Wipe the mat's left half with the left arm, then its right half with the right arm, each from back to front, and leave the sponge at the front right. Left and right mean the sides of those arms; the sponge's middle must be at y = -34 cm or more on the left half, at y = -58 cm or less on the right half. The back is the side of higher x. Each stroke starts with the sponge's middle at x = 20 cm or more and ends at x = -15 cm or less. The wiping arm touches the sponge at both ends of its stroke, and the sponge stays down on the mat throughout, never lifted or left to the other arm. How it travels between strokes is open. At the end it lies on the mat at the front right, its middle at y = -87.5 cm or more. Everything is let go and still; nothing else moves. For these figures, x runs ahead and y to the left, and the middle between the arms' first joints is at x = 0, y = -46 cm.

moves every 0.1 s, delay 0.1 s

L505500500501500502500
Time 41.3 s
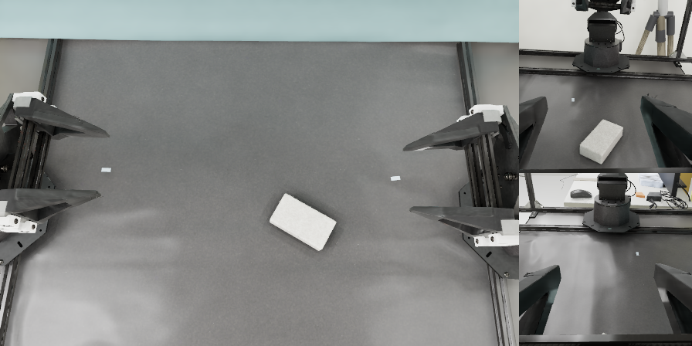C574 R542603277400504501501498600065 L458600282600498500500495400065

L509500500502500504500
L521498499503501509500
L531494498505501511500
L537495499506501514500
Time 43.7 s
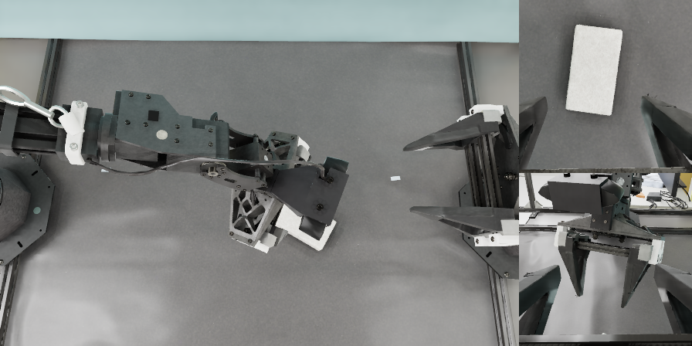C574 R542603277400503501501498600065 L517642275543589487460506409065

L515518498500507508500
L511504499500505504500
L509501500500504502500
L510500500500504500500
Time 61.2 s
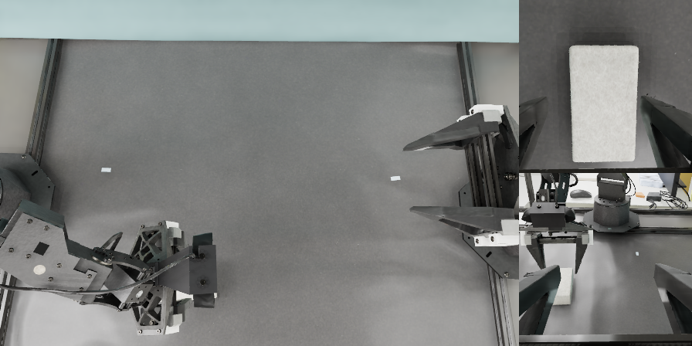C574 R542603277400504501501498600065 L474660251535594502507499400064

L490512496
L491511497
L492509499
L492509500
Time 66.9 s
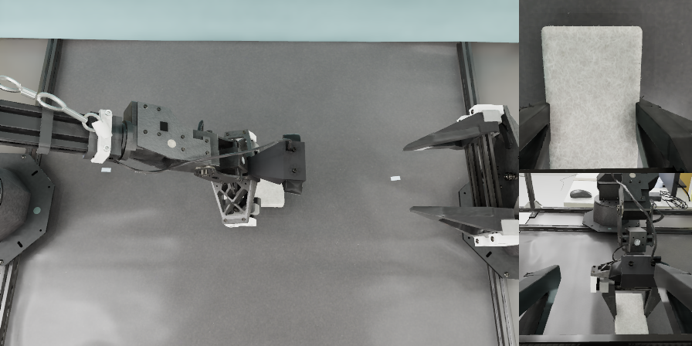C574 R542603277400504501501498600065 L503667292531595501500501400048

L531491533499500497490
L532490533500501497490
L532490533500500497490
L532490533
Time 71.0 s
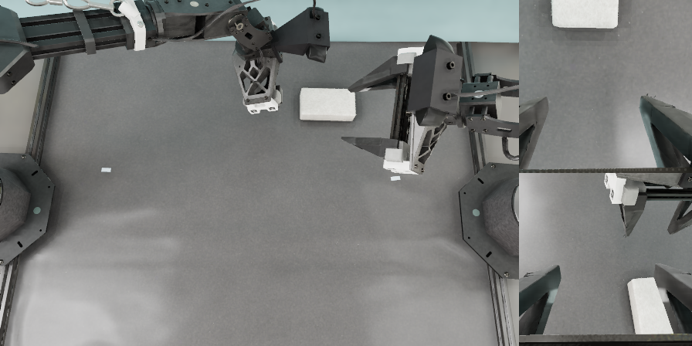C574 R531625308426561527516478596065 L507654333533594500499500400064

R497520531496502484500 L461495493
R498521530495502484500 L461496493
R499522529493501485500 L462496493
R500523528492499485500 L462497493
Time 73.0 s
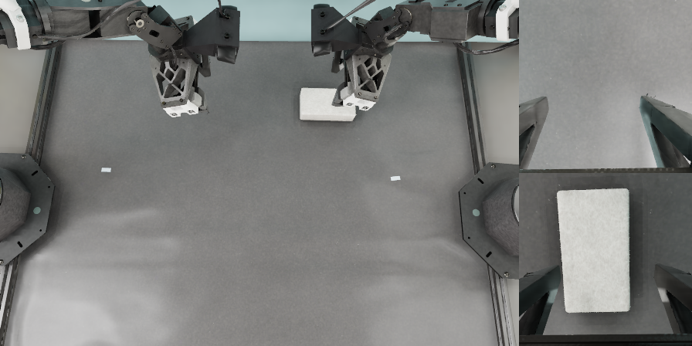C574 R536661337466594502506500600065 L480650329533594500499500400064

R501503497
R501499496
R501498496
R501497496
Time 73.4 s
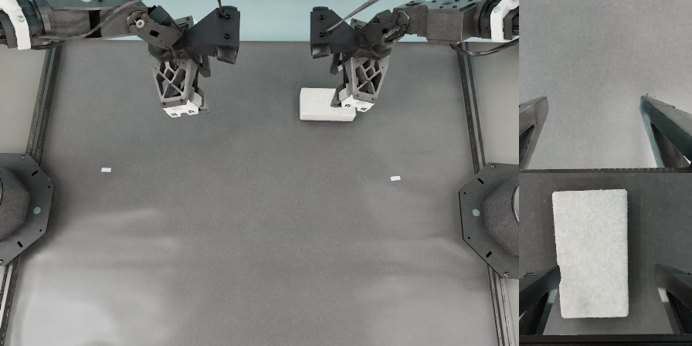C574 R536663337465594502506500600065 L480650329533594500499500400064

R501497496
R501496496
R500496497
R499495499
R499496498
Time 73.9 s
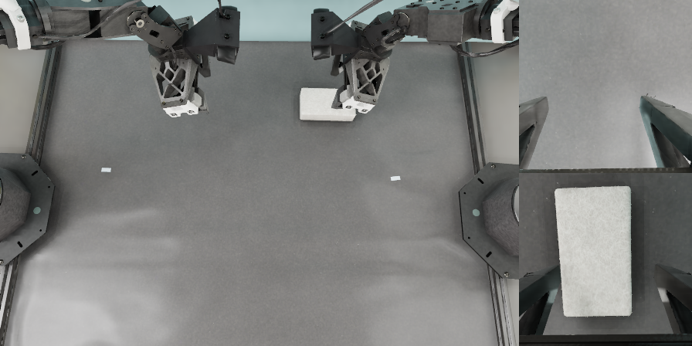C574 R536663336465594501506501600065 L480650329533594500499500400064

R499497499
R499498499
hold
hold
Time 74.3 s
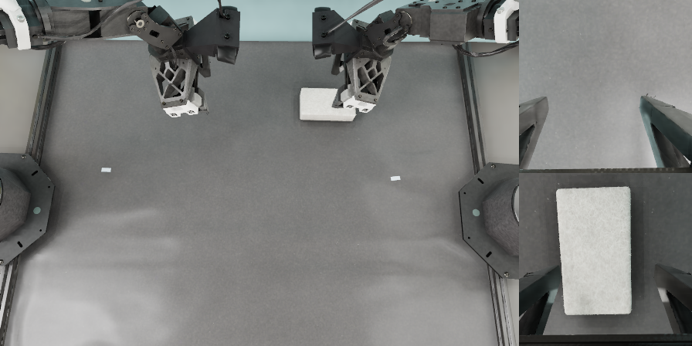C574 R536662336465594502506500600065 L480650329533594500499500400064

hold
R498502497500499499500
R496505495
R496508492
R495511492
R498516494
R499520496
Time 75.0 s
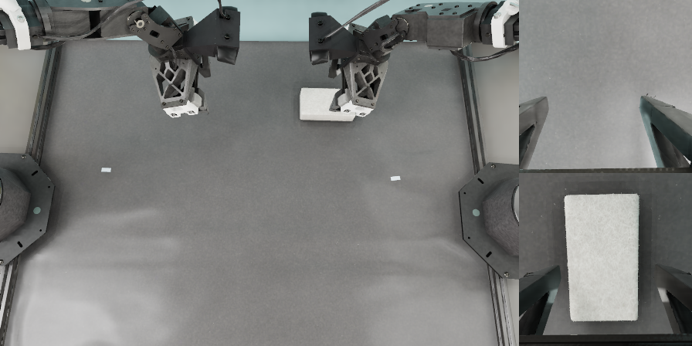C574 R535664334465594502505499600065 L480650329533594500499500400064

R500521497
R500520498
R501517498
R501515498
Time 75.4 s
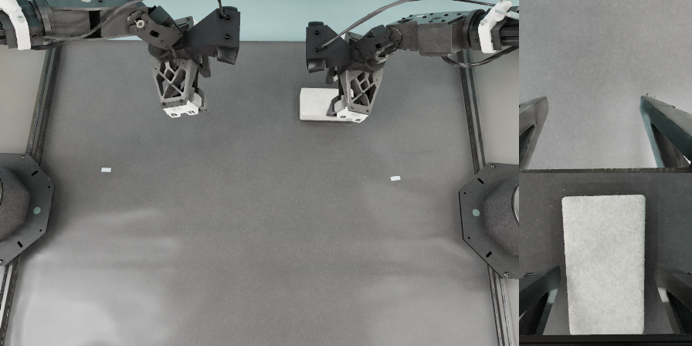C574 R535669334465594502506500600065 L480650329533594500499500400064

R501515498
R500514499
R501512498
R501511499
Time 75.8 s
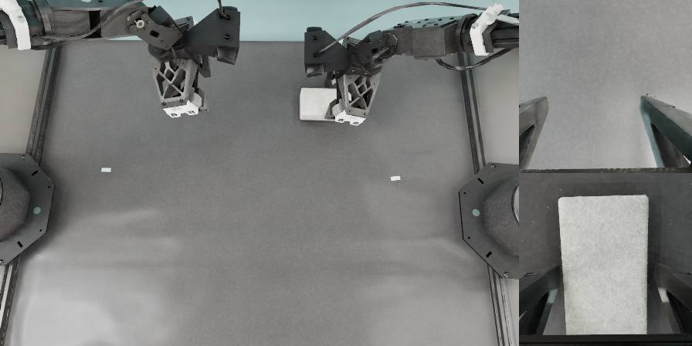C574 R534671334465594502506500600065 L480650329533594500499500400064

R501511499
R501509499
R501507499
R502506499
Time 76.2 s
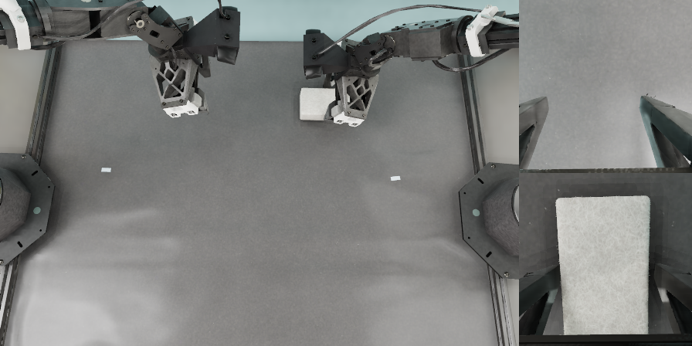C574 R534672334465594502506500600065 L480650329533594500499500400064

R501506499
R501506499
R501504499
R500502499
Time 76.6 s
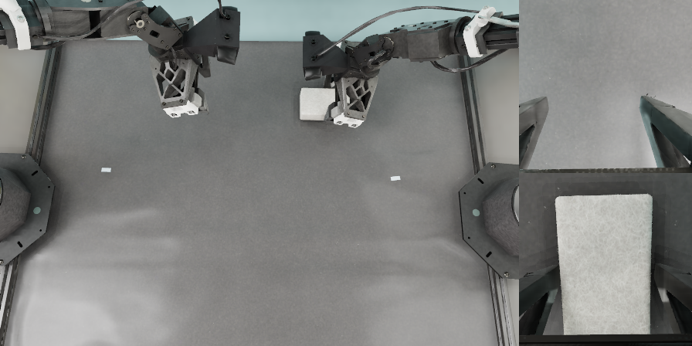C574 R534674334465594502506500600065 L480650329533594500499500400064

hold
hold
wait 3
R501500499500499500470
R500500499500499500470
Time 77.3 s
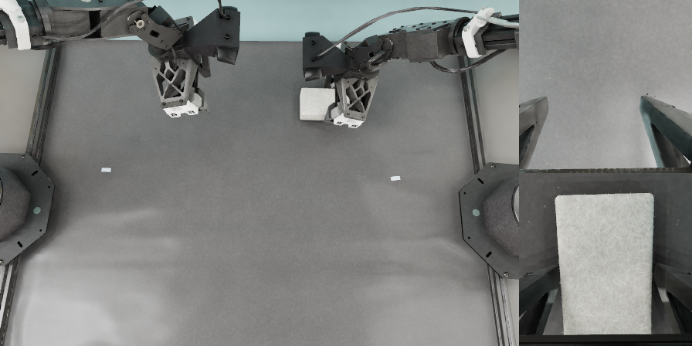C574 R534674334466594502505500600053 L480650329533594500499500400064

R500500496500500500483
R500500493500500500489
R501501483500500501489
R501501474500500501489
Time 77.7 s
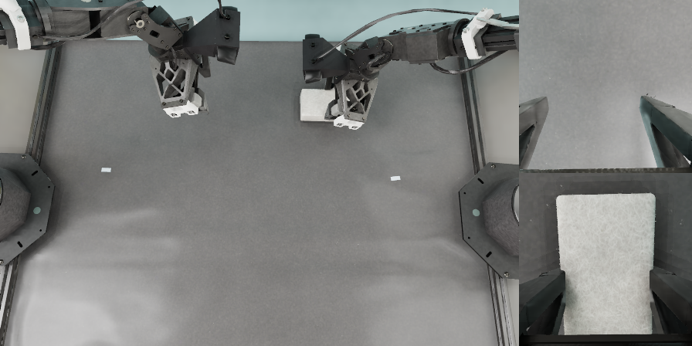C574 R535675333466594502505500600047 L480650329533594500499500400064

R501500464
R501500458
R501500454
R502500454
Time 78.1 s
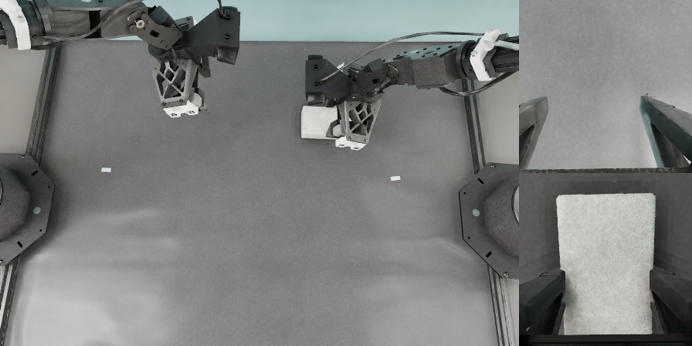C574 R535675320465594502506500600047 L480650329533594500499500400064

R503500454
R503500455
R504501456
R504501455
